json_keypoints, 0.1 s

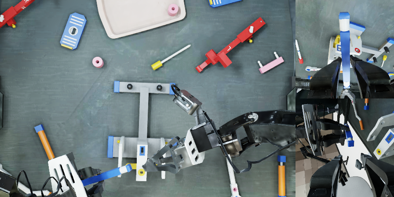R -106 -10 195, -32 88 -34, 11 -32 -94, 31. L -145 100 157, 11 -30 -95, 94 35 -1, 14. Camera 3 6 871, 3 -2 -100, 0 -100 2
{"right": {"points": [-67.2, -115.9, 235.6, -108.8, -1.7, 218.6, -103.3, -18.3, 170.7]}, "left": {"points": [-157.7, 136.6, 271.2, -128.9, 106.4, 157.4, -160.4, 94.5, 157.6]}}

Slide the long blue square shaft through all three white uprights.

{"right": {"points": [-67.2, -115.9, 235.5, -108.8, -1.9, 218.2, -103.4, -18.2, 170.9]}, "left": {"points": [-158.3, 136.2, 273.8, -136.1, 103.0, 160.2, -154.9, 96.0, 160.4]}}
